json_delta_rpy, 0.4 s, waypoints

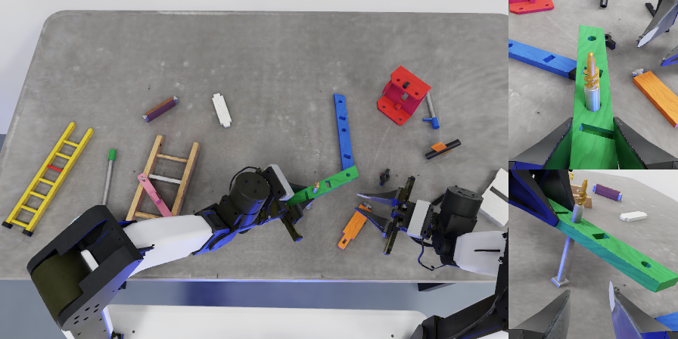R 286 -206 73, 41 89 -21, 91 -37 18, 26. L 297 -85 84, 41 -79 -46, -88 -47 1, 26. Camera 13 15 839, 41 1 -91, 2 -100 0

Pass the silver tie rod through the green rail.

{"right": {"rotation": {"roll": 0.0, "pitch": 0.0, "yaw": -0.1}}, "left": {"position": {"x": -4.9, "y": 7.1, "z": -20.0}, "rotation": {"roll": -0.5, "pitch": 0.0, "yaw": -2.7}, "grip": 0.00}}
